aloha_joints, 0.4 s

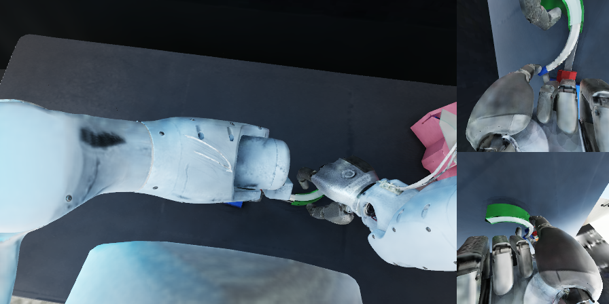R joints 131 -13 -93 117 -53 -52 -4, 362 -168 68, -1 18 -98, -99 -17 -2, 31, tips -54 -73 198, -50 -110 198, -27 -76 98, -7 -80 92, 11 -87 83. L joints 108 2 -43 81 77 -53 -17, 426 -78 51, 24 -65 -73, -31 66 -69, 11, tips -43 87 192, -44 107 194, -22 76 100, -3 78 94, 16 85 83. Camera 201 -15 773, 33 2 -94, 5 -100 0
[1.877, 0.038, -0.756, 1.405, 1.345, -0.930, -0.303, 0.12, -0.043, 0.087, 0.192, -0.044, 0.107, 0.194, -0.022, 0.076, 0.100, -0.003, 0.078, 0.094, 0.016, 0.085, 0.083, 2.285, -0.220, -1.622, 2.036, -0.930, -0.900, -0.077, 0.32, -0.054, -0.073, 0.198, -0.050, -0.110, 0.198, -0.027, -0.076, 0.098, -0.007, -0.080, 0.092, 0.011, -0.087, 0.083]

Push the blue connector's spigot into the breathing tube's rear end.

[1.877, 0.038, -0.756, 1.405, 1.345, -0.930, -0.303, 0.00, -0.043, 0.086, 0.193, -0.044, 0.107, 0.194, -0.022, 0.076, 0.100, -0.003, 0.078, 0.094, 0.016, 0.085, 0.083, 2.249, -0.207, -1.616, 2.016, -0.933, -0.906, -0.097, 0.35, -0.053, -0.074, 0.198, -0.050, -0.109, 0.198, -0.027, -0.076, 0.098, -0.007, -0.080, 0.092, 0.011, -0.087, 0.083]
